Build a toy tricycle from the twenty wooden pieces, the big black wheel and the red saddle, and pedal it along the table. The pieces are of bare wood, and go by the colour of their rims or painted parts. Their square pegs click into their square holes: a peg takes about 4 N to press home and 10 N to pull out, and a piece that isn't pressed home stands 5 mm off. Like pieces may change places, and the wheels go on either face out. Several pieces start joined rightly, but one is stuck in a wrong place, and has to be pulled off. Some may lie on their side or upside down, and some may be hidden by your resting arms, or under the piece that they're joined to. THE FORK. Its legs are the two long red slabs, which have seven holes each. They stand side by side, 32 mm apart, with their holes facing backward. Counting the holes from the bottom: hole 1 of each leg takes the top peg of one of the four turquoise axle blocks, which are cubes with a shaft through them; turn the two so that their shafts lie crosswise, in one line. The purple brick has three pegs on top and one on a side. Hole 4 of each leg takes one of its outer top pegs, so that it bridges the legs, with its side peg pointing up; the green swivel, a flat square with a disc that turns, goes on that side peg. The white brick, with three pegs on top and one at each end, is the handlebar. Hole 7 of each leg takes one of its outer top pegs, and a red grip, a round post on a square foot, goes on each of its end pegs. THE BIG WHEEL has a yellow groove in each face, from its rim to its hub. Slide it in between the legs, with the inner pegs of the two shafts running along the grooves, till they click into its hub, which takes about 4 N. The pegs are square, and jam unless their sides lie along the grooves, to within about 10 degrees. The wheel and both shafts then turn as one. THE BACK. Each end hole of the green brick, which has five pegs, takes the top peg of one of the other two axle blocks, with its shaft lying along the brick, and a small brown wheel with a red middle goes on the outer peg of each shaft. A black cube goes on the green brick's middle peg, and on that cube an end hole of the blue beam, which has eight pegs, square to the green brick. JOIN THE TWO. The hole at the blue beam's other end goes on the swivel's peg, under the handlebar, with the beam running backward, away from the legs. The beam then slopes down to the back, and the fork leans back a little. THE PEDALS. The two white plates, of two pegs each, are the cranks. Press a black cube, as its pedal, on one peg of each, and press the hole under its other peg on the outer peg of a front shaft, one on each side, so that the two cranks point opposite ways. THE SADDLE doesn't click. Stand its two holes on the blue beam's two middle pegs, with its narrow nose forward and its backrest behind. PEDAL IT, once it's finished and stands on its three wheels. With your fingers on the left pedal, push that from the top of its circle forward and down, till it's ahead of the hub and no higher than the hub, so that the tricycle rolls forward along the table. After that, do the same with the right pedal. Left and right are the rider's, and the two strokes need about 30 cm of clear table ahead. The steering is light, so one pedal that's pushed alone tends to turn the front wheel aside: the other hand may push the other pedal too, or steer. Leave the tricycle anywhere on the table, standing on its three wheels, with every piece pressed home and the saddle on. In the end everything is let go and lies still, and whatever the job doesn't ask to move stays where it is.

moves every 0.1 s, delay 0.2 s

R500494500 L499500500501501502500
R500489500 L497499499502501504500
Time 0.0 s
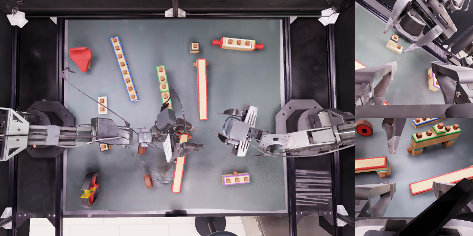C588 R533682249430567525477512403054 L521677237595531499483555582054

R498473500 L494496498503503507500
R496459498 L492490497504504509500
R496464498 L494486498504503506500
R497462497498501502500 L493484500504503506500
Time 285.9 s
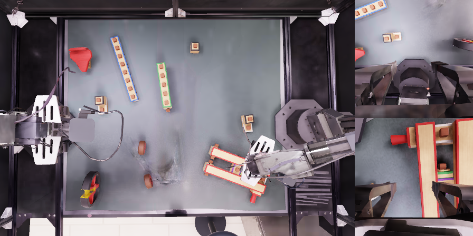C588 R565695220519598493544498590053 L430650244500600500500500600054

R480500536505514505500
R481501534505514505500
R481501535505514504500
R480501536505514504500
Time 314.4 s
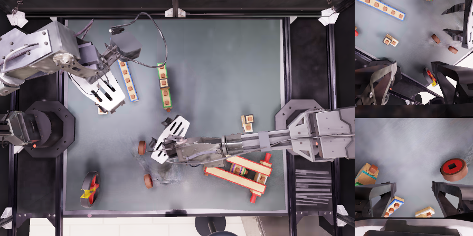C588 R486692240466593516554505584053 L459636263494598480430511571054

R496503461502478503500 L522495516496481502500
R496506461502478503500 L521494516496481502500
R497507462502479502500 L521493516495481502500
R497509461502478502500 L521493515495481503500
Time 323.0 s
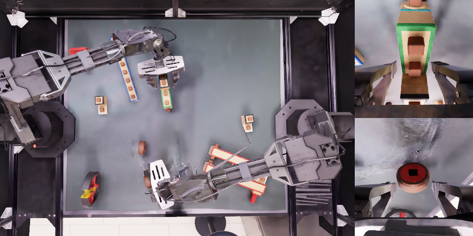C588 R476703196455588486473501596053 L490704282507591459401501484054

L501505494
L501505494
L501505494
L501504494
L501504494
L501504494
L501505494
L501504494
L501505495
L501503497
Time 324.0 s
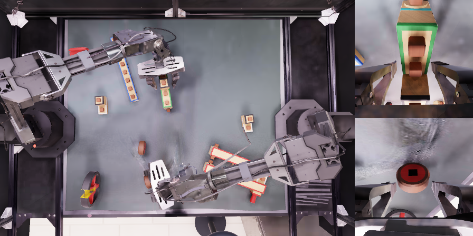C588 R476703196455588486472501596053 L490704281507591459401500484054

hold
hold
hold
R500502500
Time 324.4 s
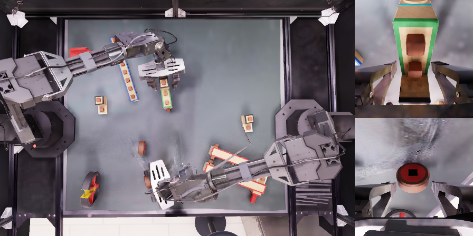C588 R476703196455588486472501596053 L490705280506591458401500485054

R500503500
R500505500
R500506500
R501509501
R502511501
R501511502
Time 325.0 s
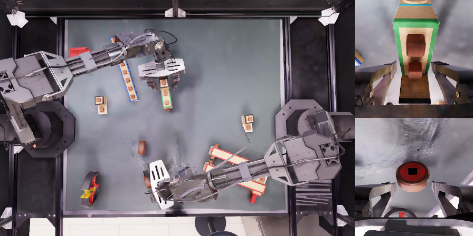C588 R476703196455588486472501596053 L490706280506591458401499485054

R502511501
R503513501
R503512501
R504514501
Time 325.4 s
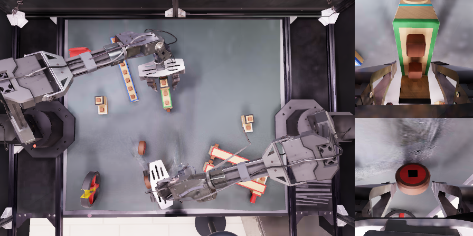C588 R475704195454588486472501596053 L490706280506591458401499485054

R504513501
R504511501
R504510502
R504508502
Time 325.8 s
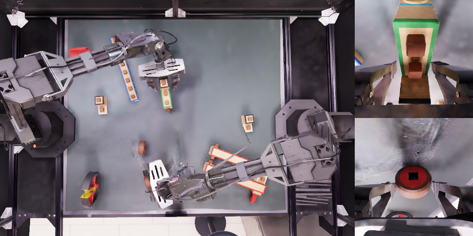C588 R475706195454588486472501596053 L490706280506591458401499485054

R504508502
R504507502
R504507502
R503506501
R502504501
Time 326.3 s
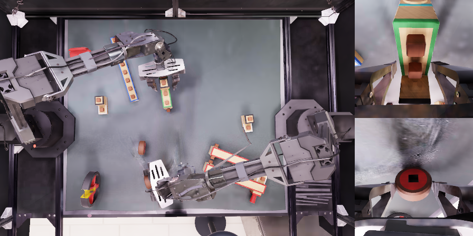C588 R475707195454588486472501596053 L490706280506591458401499485054

R501502501
hold
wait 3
R501500500500500500460 L500499500500500500460
R501501500501500500460 L500500500500500500460
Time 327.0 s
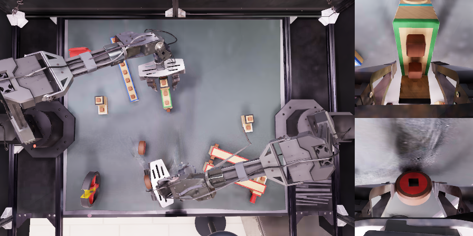C588 R476708196455588486472501596053 L490706280506591458401499485054

R501501500501500500460 L500500500500500500460
R501501500501499500460 L500500500500501500470
R500500500500499500460 L500500501500500500470
L500500500500500500470
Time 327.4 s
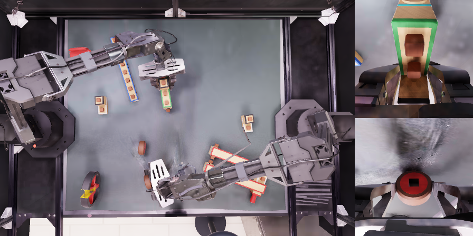C588 R476708196455588487472500596051 L491706280506591458401499485031

hold
hold
hold
hold
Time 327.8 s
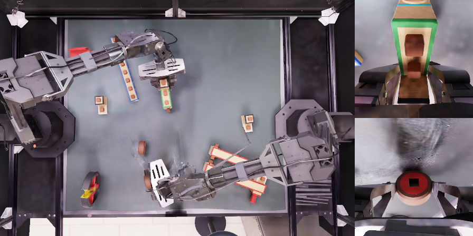C588 R476708196455588486472500596051 L491706280506591458401499485031

hold
L500493500
L500487500
L500473500
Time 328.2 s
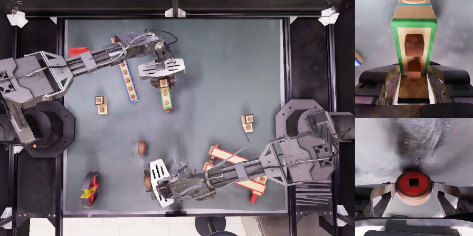C588 R476708196455588486472500596051 L491706280506591458401499485031

L501460500
L502459500
L499456498500497497490
L496454494499495497490
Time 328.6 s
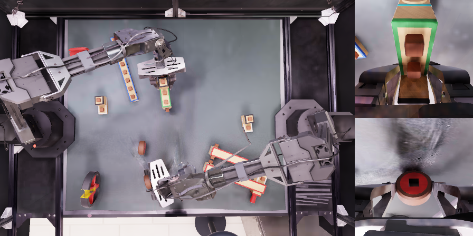C588 R476708196455588486472500596051 L490701280504590457401497485031

L496458493499495497490
L491467489497491497490
L487475486495487497490
L484483484493484497490
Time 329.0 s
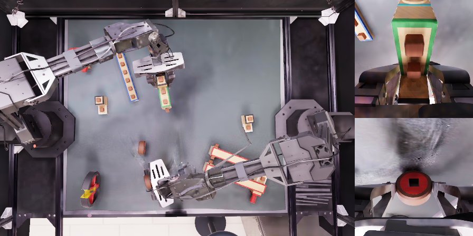C588 R476708196455588486472500596051 L490688279508590457402499481031

L483490484493483498490
L482494485492482498490
L482496485492481499490
R500494500 L482497485492480499490
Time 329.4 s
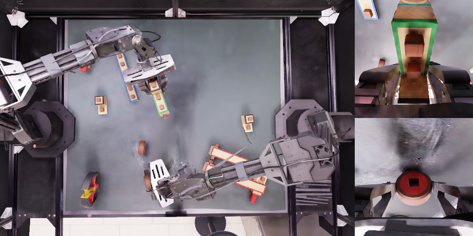C588 R476708196455588486472500596051 L485683271518586452406500465031

R500489500 L482498485492480500490
R503479506499503499490 L482498485492480500490
R505469511498506498490 L482499485492480501490
R508465522496511498490 L483499486493480501490
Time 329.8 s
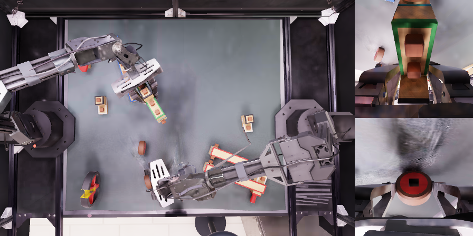C588 R476708196456589487472500596051 L480682265529582450416497445031

R512467530494514498490 L483500486493481502490
R510474526495512498490 L487501490494485501490
R511476527494513498490 L488501489494486502490
R513477528494515497490 L487502487493485502490
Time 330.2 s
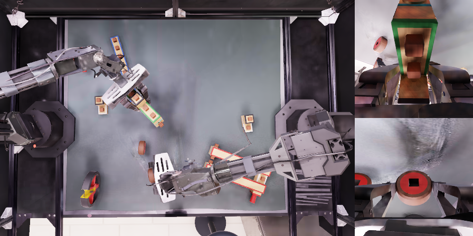C588 R480701204460591489483504599051 L475681260540578452430492429031

R512479525495513498490 L488502488494486502490
R513479528495514497490 L488503487494487503490
R514478530494515497490 L487504486493486503490
R513480525494513497490 L488504487494487503490
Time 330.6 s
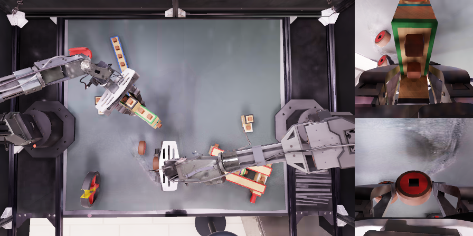C588 R485698214463593491500510600051 L471681257546576455442487419031

R513480528494514497490 L491511489495490503490
R514480529494515497490 L493518491496492502490
R513482526495513497490 L493520493496494503490
R511483522496511498490 L495517496497496502490
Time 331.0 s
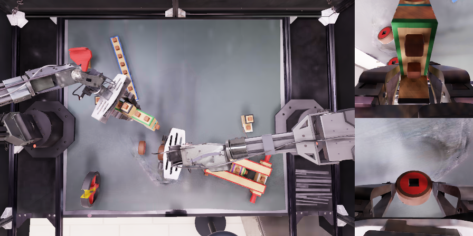C588 R490694225467594491517515597051 L468682254551575458454483413031

R510486518496510498490 L496514497498498502490
R508486515496509499490 L497514497498499502490
R506487512497507499490 L496514497498499502490
R504488510498506500490 L496513496497500502490
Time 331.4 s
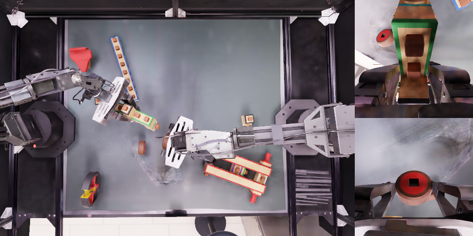C588 R494690233470595492530518594051 L468685253553575459457482411031

R503489507498505500490 L496512497497500503490
R503490506498505501490 L496511497498499503490
R503490506498505500490 L497509498498499503490
R502490506498504500490 L496508497498499503490
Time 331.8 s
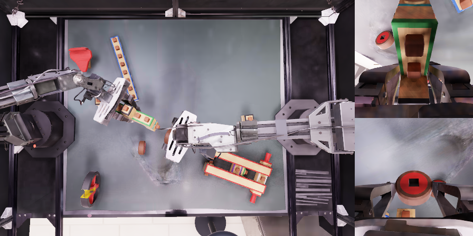C588 R496689237472596492536518591051 L468686253553574459457482412031

R502490506498504500490 L497508497498499502490
R500490504498503502490 L497508497498500502490
R499490501498503502490 L497507497498499502490
R499492499 L496507497498499503490
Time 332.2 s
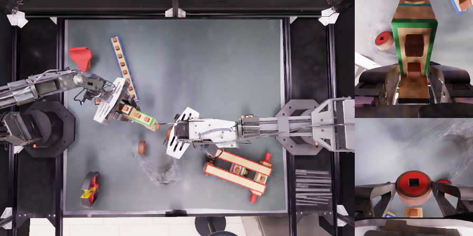C588 R497688240474596492540519589051 L468687253553574459457482411031

R499493498 L496508497498500503490
R498493498 L496507497498500503490
R499493498 L497507498497499502490
R499493498 L497507498498499502490
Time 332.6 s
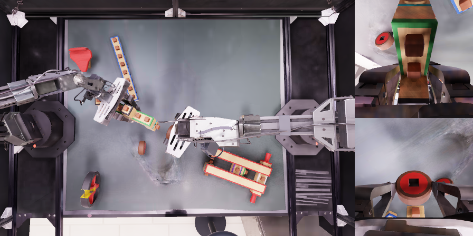C588 R497688240473596491541520589051 L468687253553575459457482411031

R498492498 L497507497498499502490
R498492498 L496508498498499503490
R498493498 L496508497498499503490
R498493498 L496507497498500503490
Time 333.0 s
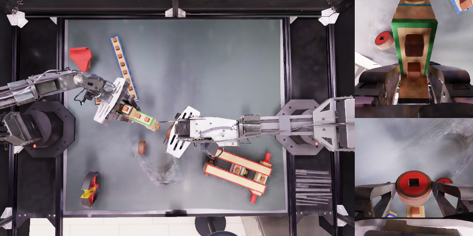C588 R497688240473596491542520589051 L468687253553574459457482411031

R498493498 L496506497498500502490
R498493498 L496507498498499502490
R498493498 L497507498497499502490
R499494498 L497507498497499503490
R498495499 L496507498498499503490
R499497499 L497507499498499502490
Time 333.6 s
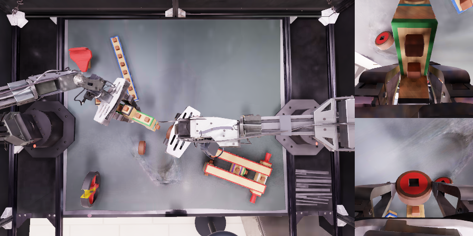C588 R497687240473596491542520588051 L468687253553574459457482411031

R499498499 L497506498498499502490
R499498499 L497507498498499502490
R499498499 L496507498498499503490
R499498499 L496507498498500503490
R499498499 L496507498498499502490
R499498499 L497507498498499502490
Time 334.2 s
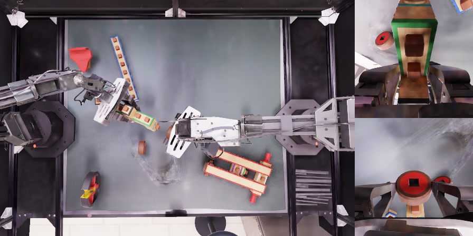C588 R497686240472596491542521588051 L468687253553574459457482412031

L497506498498499502490
L497506498498499502490
L496507498498499502490
R497499501 L496507498498499502490
R496499501 L497506498498500502490
R493501504501500499490 L497506499498500502490
R491502504 L497506498498500503490
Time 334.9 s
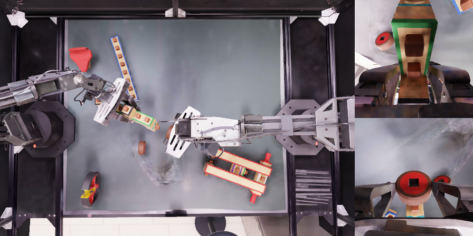C588 R497686240472595491542521588051 L468687253553574459457482411031

R492505505502500498490 L497506499498499503490
R493507506 L498506499498499502490
R493507505 L498506499
R492507506502501498490 L498506499498499502490
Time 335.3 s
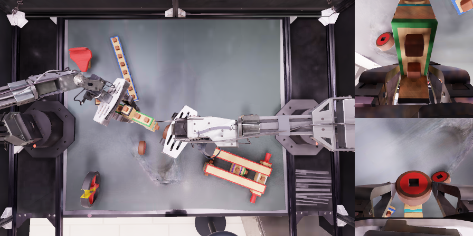C588 R494684240471595492542520589051 L468687253552575459457482412031

R493507505 L498506499
R495507505 L498505499
R496506503 L498506499
R497507504 L498506499
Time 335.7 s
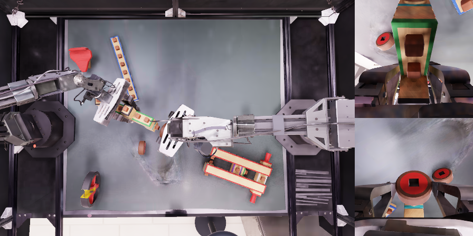C588 R492685241472596493543519588051 L468687253552575459457481412031

R498507503 L498506499
R499507503 L498506499
R499506502 L498506499
R500507502 L498506499498499502490
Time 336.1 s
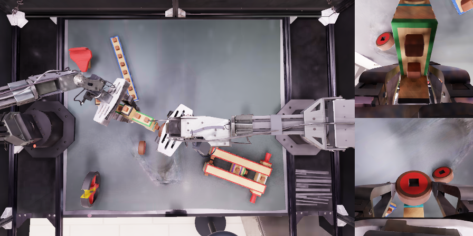C588 R491685242472596494543518588051 L468687253552575459457481412031

R500506502 L498506499
R499506502 L498505499
R500506502 L498505499
R500506502 L498505499
R500506502 L498504499
R500506502 L498504499
R499506502 L498504499
R500506502 L498504499
R500506502 L498505499
R500506502 L498504499
R500506502 L498504499
R500506502 L498504499
R500506502 L498504499
R500506502 L498504499
R500506502 L498504499
R500506502 L498504499
R500506502 L498504499
R500506502 L498503499
R500504502 L498503499
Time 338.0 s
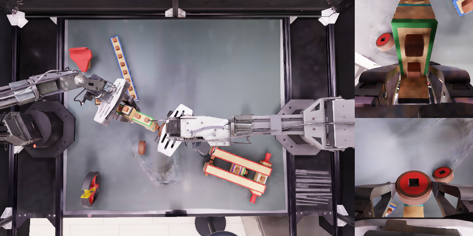C588 R491685242472596494543518588051 L468688253552575458457481412031

R500502501 L498503499
L498503499
L498503500
R500501499 L498503499
R499502499 L498503500
R499501498 L498503500
R499500498499500501490 L498503499
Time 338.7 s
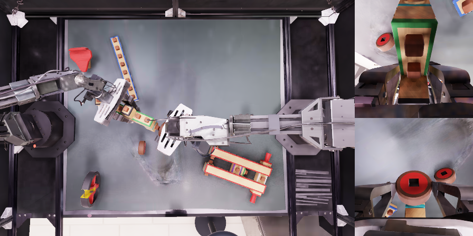C588 R491686242473596494543518588051 L468688253552575458457480412031

R499500497 L498502499
R499500498 L498503500
L498503500
L498502500
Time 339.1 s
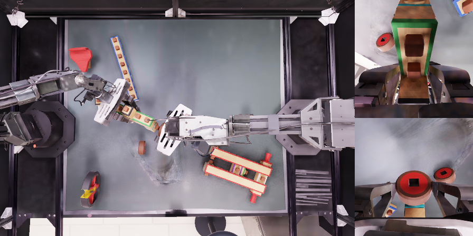C588 R491686242473596494543518588051 L468688252552575458457480412031

L498503499
L498502500
L498502500
L498502499
R502501499 L498502499
L498502499
L498502500
L498502500
L498502500
L499502499
L499502499
L498502500
L499501500
L499502500
L499502500
L499502500
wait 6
R499500500
R499500499
R499501499
R499501499
R499502498
R500502498
R500502499
hold
R500501498
hold
hold
R501503499
hold
R500502499
hold
hold
R500501498
hold
R500501498
hold
R500501499
hold
hold
hold
R500502500
R501503500
R501503501
R502503501
R502503501
R501503501
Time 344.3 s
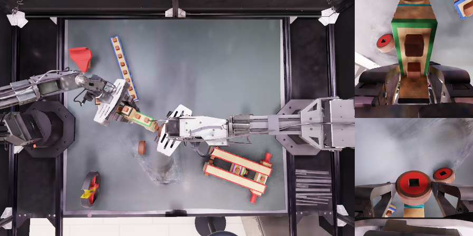C588 R491687242472596493543519588051 L467689252551575458458479412031

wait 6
R501501501
hold
hold
hold
R498500502
R497501503
R495500504
R492500504
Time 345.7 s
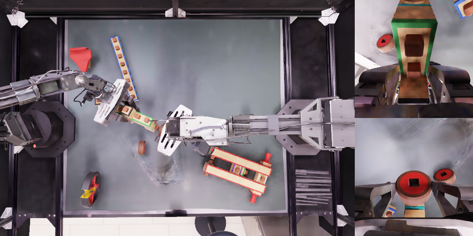C588 R491688242473596493543519588051 L467689252551575458458479412031

R491499505
R491498505
R492499506
R493499507
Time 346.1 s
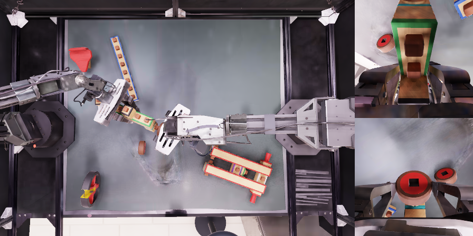C588 R490688242473596493543518588051 L467689252551575458458479412031

R493500506
R493500507
R493499506
R494498506
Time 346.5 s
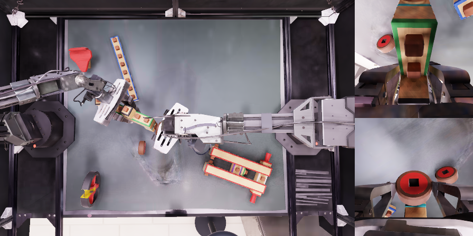C588 R489689243474596493543518588051 L467689252551575458458479412031

R494498506
R495497506 L502498500
R494497506 L502498500
R495498506
R495497506 L502498500
R495497506 L501498500
R495498506
R495498506
R495498506 L502498500
R495498506 L501498499
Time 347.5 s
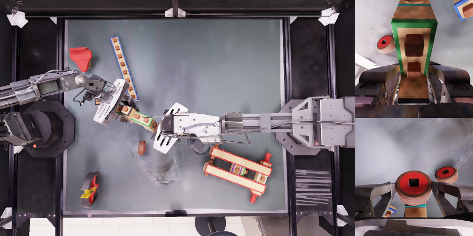C588 R488689243474596493543518588051 L467689252551575458458479412031

R495498505
R495497504 L502499499
R495495503 L502499499
R495494502 L502499499
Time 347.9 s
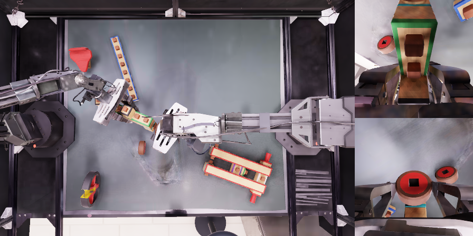C588 R488689243474596492543518588051 L466689252551575458458479412031

R495493501 L502498499
R494493500 L502499499
R494492499 L502498500
R494492498 L502499499
R493491497 L502498499
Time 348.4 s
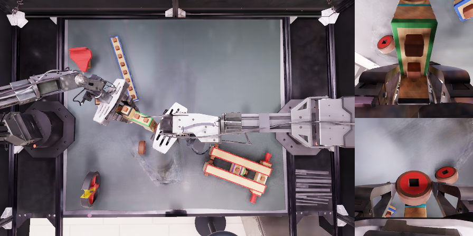C588 R488689243475597492543518588051 L466689252551575458458479412031

R494492497 L501498500
R494492498 L501499500
R495494499
R496495500 L502498499
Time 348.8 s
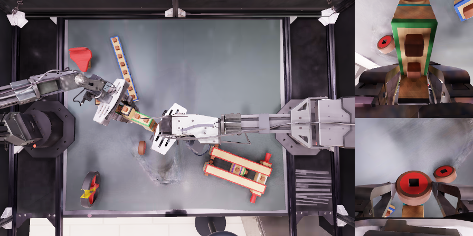C588 R488688242475596493543518588051 L466689252551575458458479412031

R496495500 L502499499
R496495499 L502499499
R496495500 L502498499
R496495500 L502498500
R497496500 L501498500
R496495499 L502498499
R496496500 L501498500
R496495499 L502499499
R497497500
R498500501 L501498500
R498501501 L502498500
R499502502 L502499499
R501505502 L503498499
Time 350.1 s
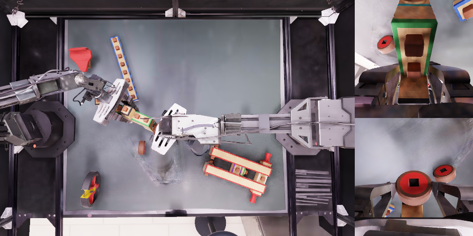C588 R487688242474596493543518588051 L466689253551575458458479412031

R501505503 L503498499
R502505504 L503497500
R503505504 L503497500
R503504504 L502497499
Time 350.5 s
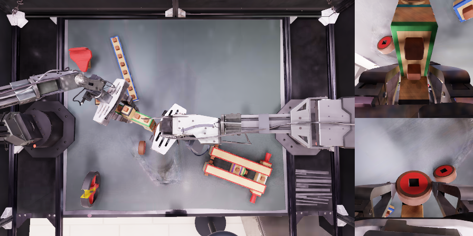C588 R487689242473596493543519588051 L466689253551575458458479412031

R503502504 L502498499
R504502500 L501498499
R505501500 L501498499
R505502500 L501498499
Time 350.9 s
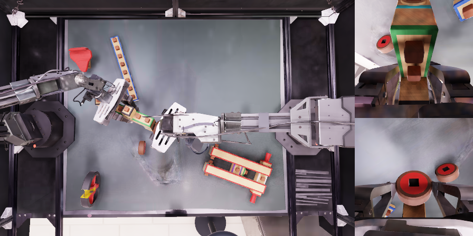C588 R487690244472596493543519588051 L467689253551575458458479412031

R504502500 L501498499
R504502500 L501498499
R504502500 L501498499
R504502500 L501498499
R505501500
R504502500 L501498499
R503501500 L501499499
R503501500
R503501500
R503501500
R503501500
R503501500
R503501500
R503501500
R503501500
R503501499
R503501500
R502500500
R503502500
R503501500
R501499500 L501499499
R499496500
R497494500 L502499499
R496495500 L502500498
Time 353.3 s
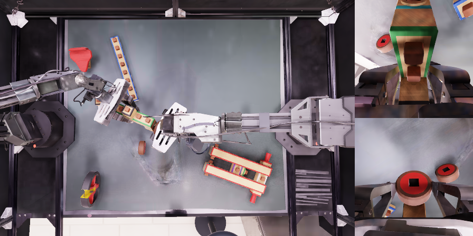C588 R487690243472596493543519588051 L467689253551575458458479412031

R494496500 L502501498
R492497501 L502500497
R491498502 L504500497
R490498502 L505499497
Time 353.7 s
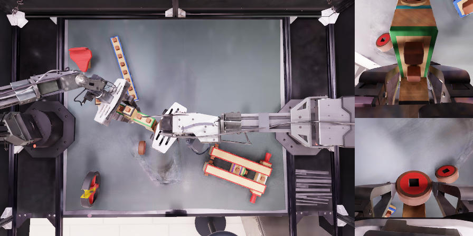C588 R488689243474596493544518588051 L468688253552575458458480412031

R489498504 L507498498
R488497505 L508498497
R500500500500500500490 L500500500500500500490
R500500500 L500500500
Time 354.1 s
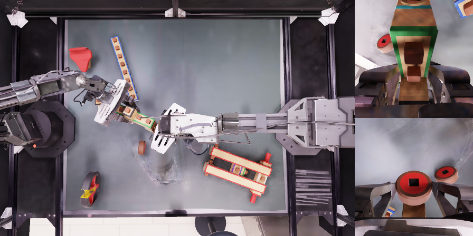C588 R487690243476597492543518588051 L467689252550576458457480412031

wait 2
R496499504
R494499506
R493499507
R492498509
R490499511
